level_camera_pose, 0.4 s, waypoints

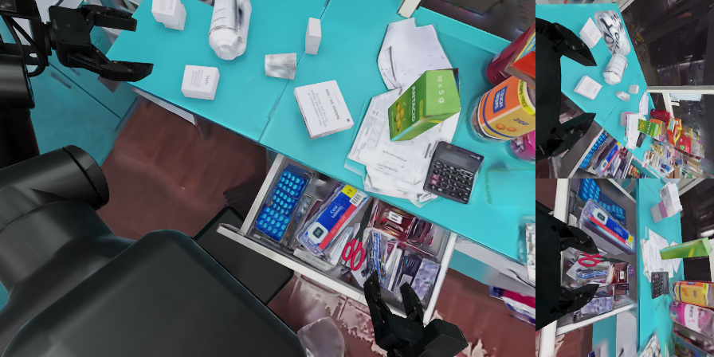R 293 659 -119, 22 72 65, 93 5 -38, 72. L -242 472 370, 75 59 32, 39 0 -92, 103. Camera 668, 0 98 19, 100 0 0
R573665220522572565593505462072 L439618342575559532539500408103

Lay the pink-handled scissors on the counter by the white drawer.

R567685234516578560591512460060
